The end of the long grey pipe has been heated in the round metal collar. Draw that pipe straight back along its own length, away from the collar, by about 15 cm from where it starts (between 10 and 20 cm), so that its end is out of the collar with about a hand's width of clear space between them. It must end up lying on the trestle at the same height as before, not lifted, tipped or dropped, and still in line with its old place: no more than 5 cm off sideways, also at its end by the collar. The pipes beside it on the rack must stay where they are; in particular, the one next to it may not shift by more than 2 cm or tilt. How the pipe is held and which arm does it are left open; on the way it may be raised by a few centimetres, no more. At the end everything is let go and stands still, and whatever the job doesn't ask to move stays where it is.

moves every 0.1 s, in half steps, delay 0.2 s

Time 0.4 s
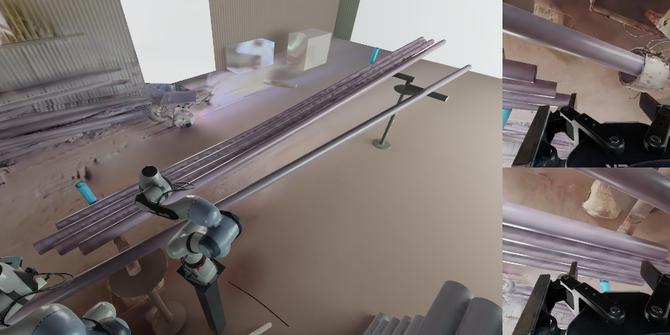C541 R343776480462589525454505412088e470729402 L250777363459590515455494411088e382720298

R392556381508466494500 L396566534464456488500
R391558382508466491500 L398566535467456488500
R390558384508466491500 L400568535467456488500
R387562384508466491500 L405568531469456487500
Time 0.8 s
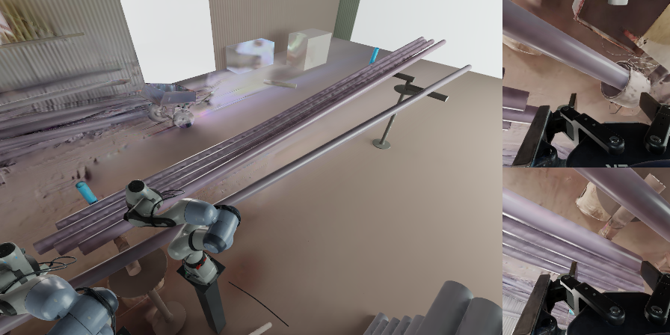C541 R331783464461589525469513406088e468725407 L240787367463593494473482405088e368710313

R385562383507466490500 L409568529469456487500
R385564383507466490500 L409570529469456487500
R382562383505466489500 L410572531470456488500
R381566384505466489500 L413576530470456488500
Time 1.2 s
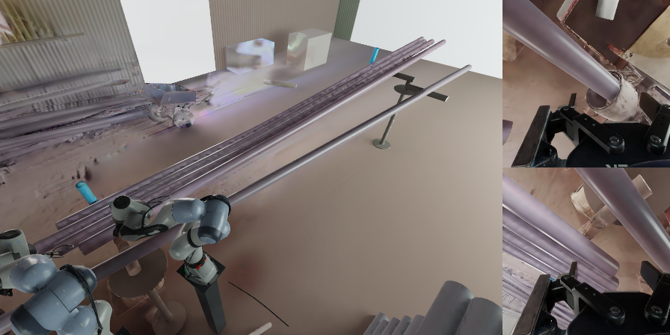C541 R316794445460589523491521403088e455715414 L229800371474591469494467406088e341704327

R380568386507466490500 L413580530470456488500
R380574388508466488500 L416584528470456488500
R380578394510466490500 L417588526470456488500
R379584401510466490500 L424594525469456489500
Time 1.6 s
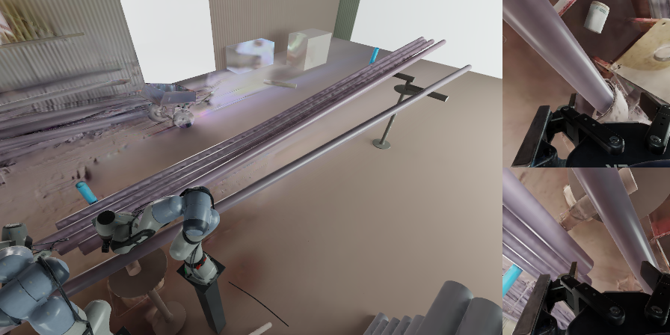C541 R301805427461590520511526404088e436707417 L220812374488587452511453413088e314709335

R379588407508466491500 L430596522469456489500
R380596411507466490500 L440598514467456491500
R382602412505466491500 L446600507467458491500
R389606422503468491500 L456592500469460492500
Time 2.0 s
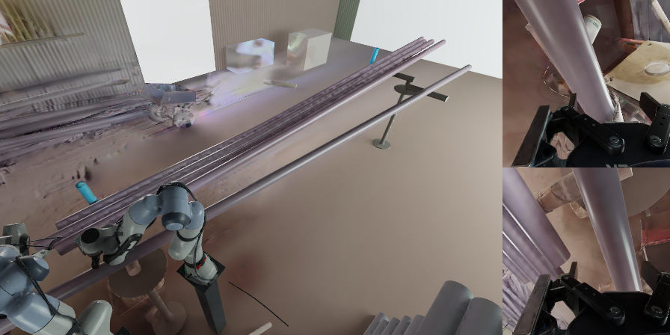C541 R289816415463590521529532410088e415704421 L214824375504580440523441423088e292721342

R396608432500470492500 L467586494470462494500
R414604451500476492500 L477570489473468496500
R428596468503480491500 L486556489477472498500
R446576484504484496500 L493540490482476499500
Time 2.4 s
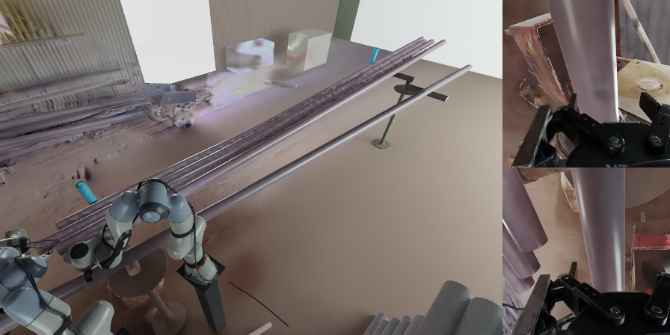C541 R276834404464592516547533418088e388709432 L210841373522569431534429439088e277739351

R459560491506488497500 L498526493484480499500
R472538498506492500500 L500514497489484500500
R477522501506496500500 L501508501492488500500
R483508503 L502500504494490500500
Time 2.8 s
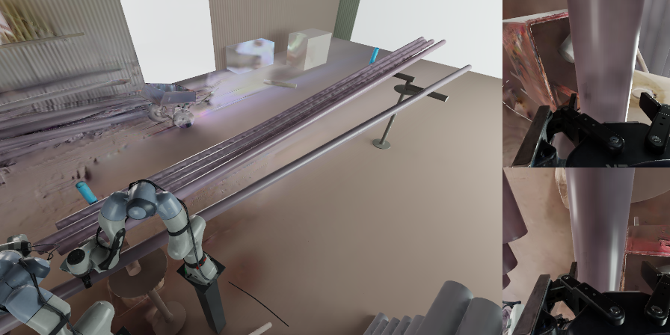C541 R272844403466593514554532422088e376714437 L210846371527564428537424446088e273747354

R486498503 L503496506496492499500
R487496505 L503496506497494500500
R487496505 L504496507499494499500
R490496504 L504498507499494499500
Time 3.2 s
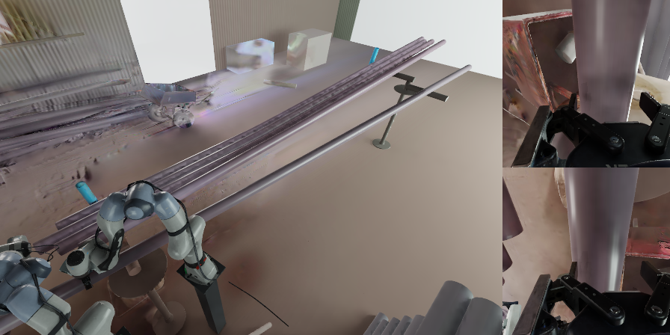C541 R271845402466593514555532423088e374716438 L210846370528563428538424448088e272749355

R490496504 L504498507499494499500
R490496504 L504498507499494499500
R490496504 L504498507499494499500
R490496504 L504498507
R492498503 L503500506
R493500502 L502500504
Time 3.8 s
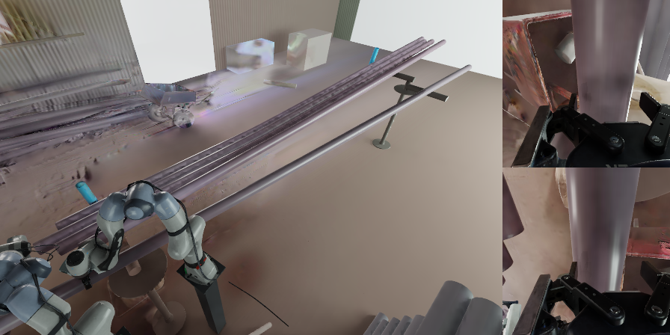C541 R271845403466593515555533423088e374716438 L210846371529563428538423449088e272750355

hold
hold
hold
hold
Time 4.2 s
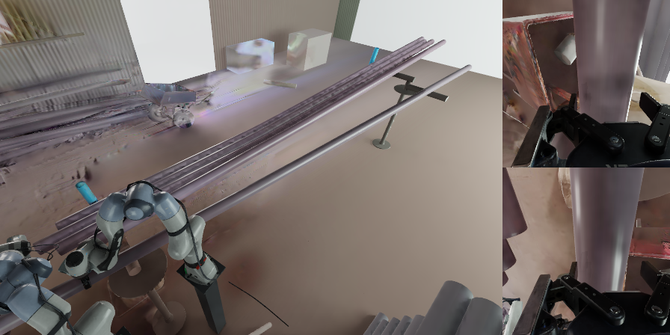C541 R270844403465592516554534423088e374716437 L210846371530562428539423449088e272751356

hold
hold
hold
hold
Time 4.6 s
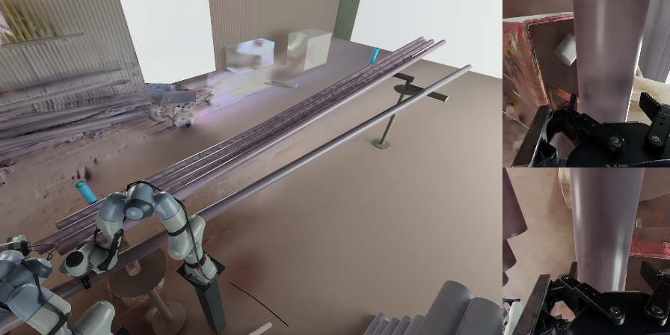C541 R270845403465592516554534423088e373716437 L210846371531563428539423450088e272751356

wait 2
R497502506 L504498496
R492506512499498501500 L505498491
R490516513 L510504487
R490524510 L515510481
R492528503 L519514477
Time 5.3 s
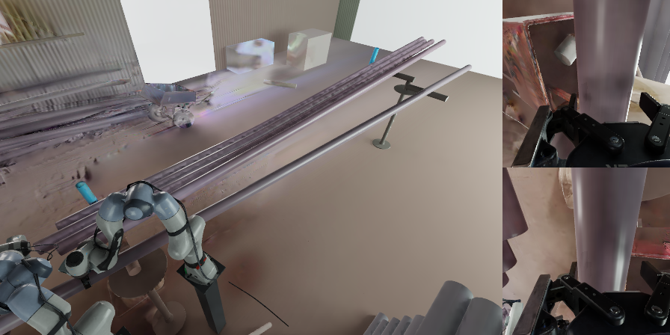C541 R269845405465592517554535423088e372717438 L210846371531562428539423450088e272751355

R490530499 L519518474
R490528496 L518518476
R490526496 L515516476
R491522495 L515512476
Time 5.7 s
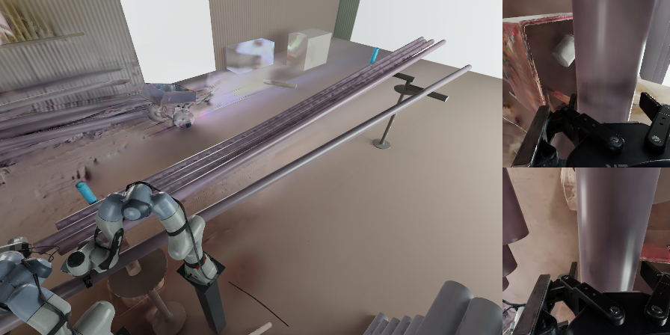C541 R268850407465592518554535424088e370718439 L212849369532561427539422451088e272751355

R491518495 L514508477504502504500
R493516496 L515506478504502504500
R491514497 L515510478
R493512499 L516512477
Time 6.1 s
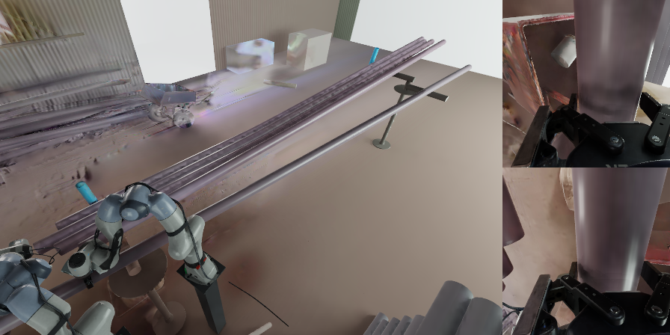C541 R268853407465592517554535424088e367720439 L213850367532561427539422451088e272750354

R492512500 L515512478
R492512500 L512510481506502503500
R492514500 L511510486506502503500
R492514500 L511508486506502503500
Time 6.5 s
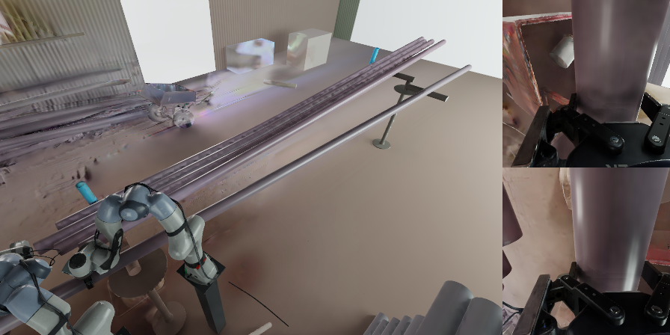C541 R267854407465592517554535424089e367721439 L214851366532561427539421452088e272749354

R492514500 L511510486506502503500
R492516500 L511510486
R493516502 L511510486
R493510502496498502460 L508508488504502501460
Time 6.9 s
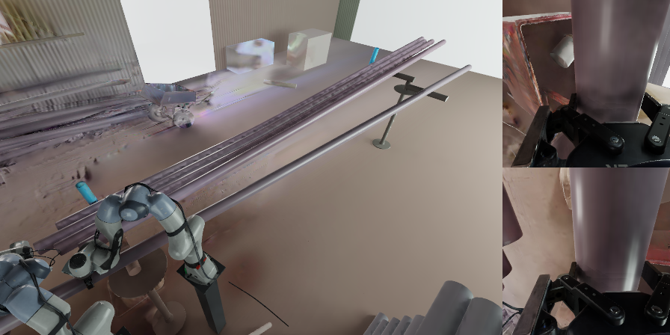C541 R267854407465592517554535424089e367721439 L214851366532561427539422452088e272748353

R493506502496498502460 L507504490504502501460
R490494510497498503460 L514492488501502499460
R486482520500498503490 L519480485499502499490
R482468530502498504490 L526466481496502496490
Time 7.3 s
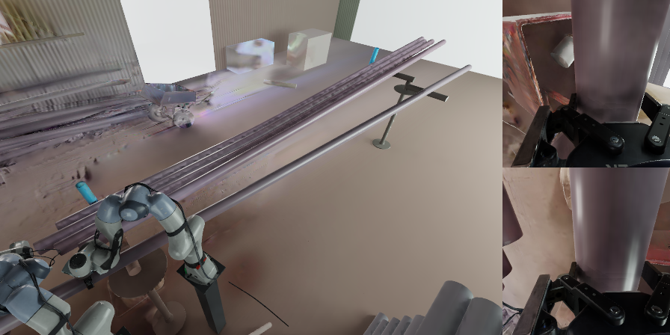C541 R267854407465592517554535424088e367721439 L214851366531562428540422451088e272748353

R478456543503498506490 L532454478494502494490
R474442553504498507490 L540440475491502492490
R470430563506498508490 L546428472490500490490
R475430567506498508490 L550428476488500489490
R481430570506498508490 L556428479488500489490
R492434575506498508490 L568432484488500489490
R502436582506498508490 L578434488488500489490
R516440590507500507490 L590438498487500488490
R526442597507500507490 L602440506487500488490
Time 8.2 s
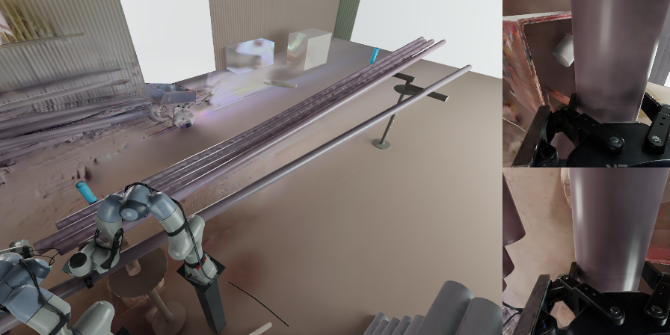C541 R267853408464592517554535424088e368720439 L214850367530562428540423451088e273747354

R534442604507500507490 L608440511487500488490
R535442605509500508490 L612440513488500489490
R537440604509500508490 L612440513488500489490
R535440602509500508490 L612440510488500489490
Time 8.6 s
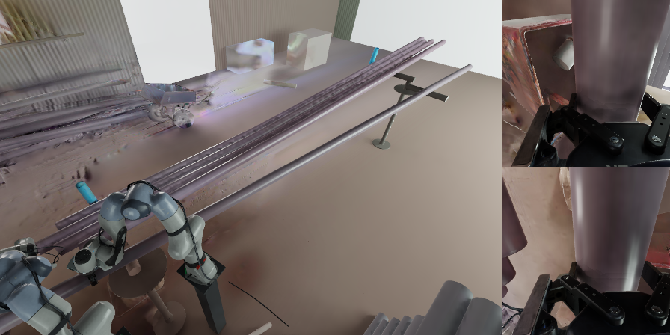C541 R273853412465592516554534423088e372717439 L220850371530562427540423451088e275746355

R535442600509500508490 L609440507488498489490
R534442598510500510490 L609440507488498489490
R534442598510500510490 L609442507490498488490
R534444598509500511490 L609442507488498489490
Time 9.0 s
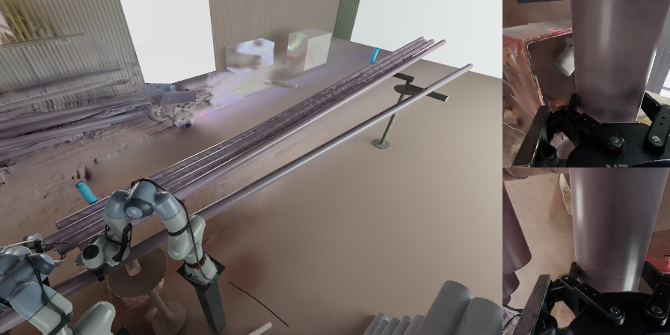C541 R280853418465592516554534423088e376714440 L227850377530562427540423451088e277744358

R534444598509500511490 L609442507488500489490
R535442600510500510490 L610442506488500489490
R536442598510500510490 L610440506488500489490
R535442597510500510490 L610440506488500489490
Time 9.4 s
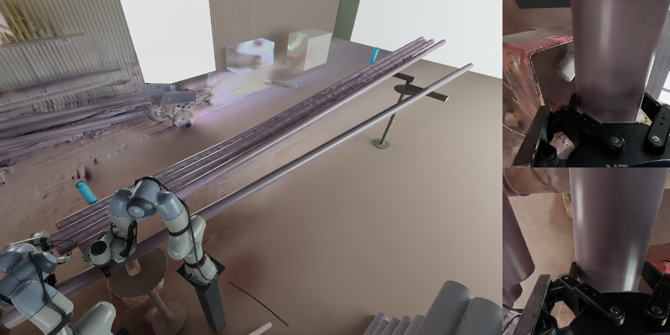C541 R287853423465592516555534423088e381712440 L234851382530562428540423451088e279743359

R529442594510500510490 L605440503488500489490
R526442591510500510490 L602440500488500489490
R519444584510500510490 L593442492487500488490
R510444579509500511490 L586442488487500488490
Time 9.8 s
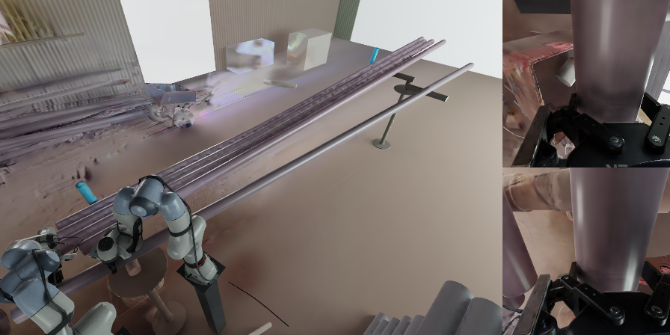C541 R293853428465592516555534423088e384710439 L240851387530562428540423451088e281742361

R506460558507500510490 L568458484490500490490
R503472544506500508490 L556470482494500492490
R501480531504500507490 L546478480496500493490
R498478531504500507490 L541476481496500493490
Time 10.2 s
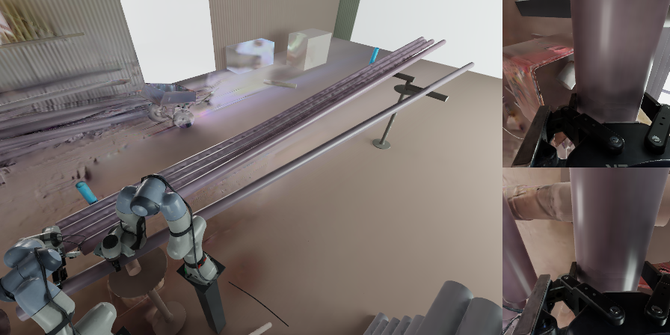C541 R296853430465592516555534424088e386709439 L243851389530562428540423451088e282741362

R496482524503500506490 L535478484497500494490
R495484520 L527480487
R498488517503502503490 L525486488498500496490
R498494514 L522490488
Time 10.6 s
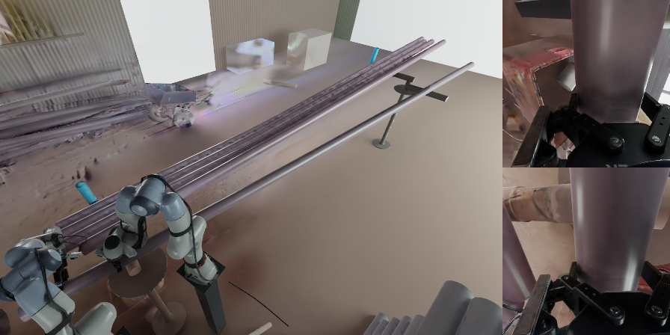C541 R297854430464592516555534424088e386710440 L244852389531562428540423451088e282741362

R499498510501502501490 L521494490500500497490
R500502506 L518500492
R501506501500502500490 L515504493501500499490
R501508501 L515506493
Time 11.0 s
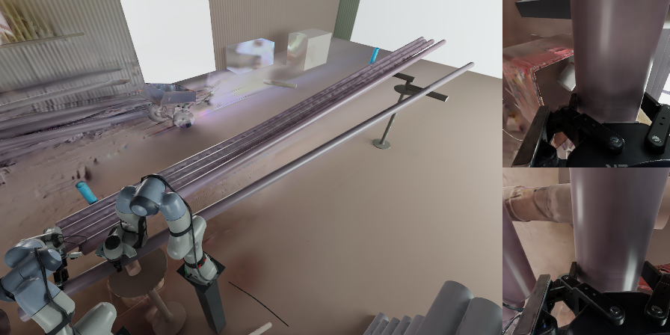C541 R297854430464592516555534424088e386710440 L244852389531562428540423451088e282741362

R501508501 L515506493
R501508501 L515506493
R501508501 L515506493
R501508501 L515506493
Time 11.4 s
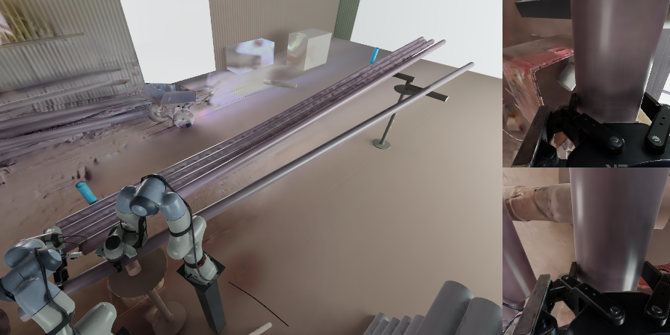C541 R297854430464592516555535424088e386710440 L244852389531562428540423451088e282741362

R501508501 L515506493
R501508501 L515506493
R501508501 L515506493
R501508501 L515506493
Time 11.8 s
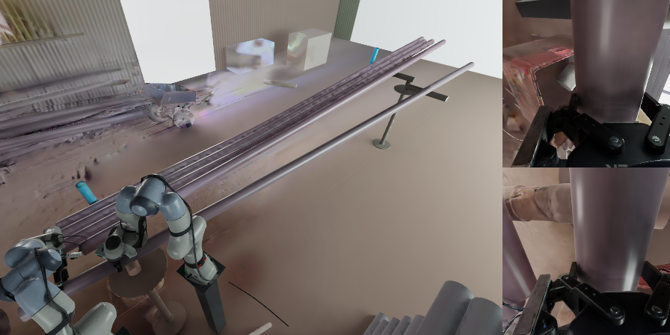C541 R297854430464592516555535424088e386710440 L244852389531562428540423451088e282741362

R501508501 L515506493
R501508501 L515506493
R501508501 L515506493
R501508501 L515506493
R501508501 L515506493
R501504501499502499514 L508502497501500499514
R500500500 L500500500
R503490497 L492486514
R504482496 L482472527500502500500
R508468491 L469450545499508504500
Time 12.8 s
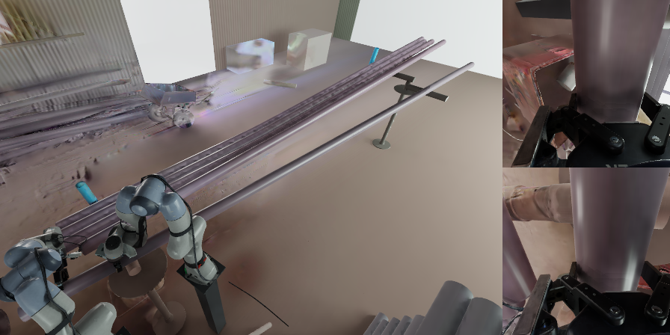C541 R297854430464592516555535424088e386710440 L244852389531562428540423450088e282742362

R511454488 L456430561495516509500
R514448483 L452422565493518510500
R522438474 L444404574489524514500
R530432462 L441394579488528516500
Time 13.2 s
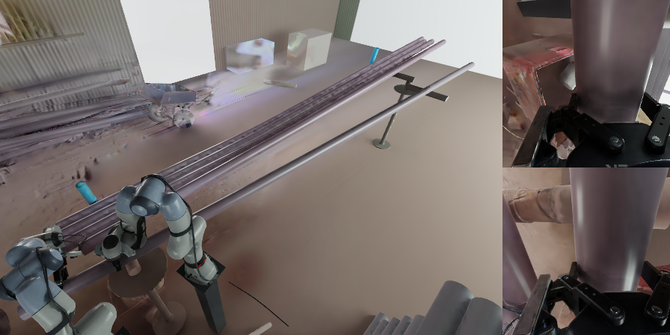C541 R296853432466592517554534423088e387709439 L242851391529562427540423450088e283742364

R529424472500498506500 L442406567486528514500
R532440486502496504500 L453442538486522509500
R534450496 L454462522486518506500
R533462501 L451474514487516505500
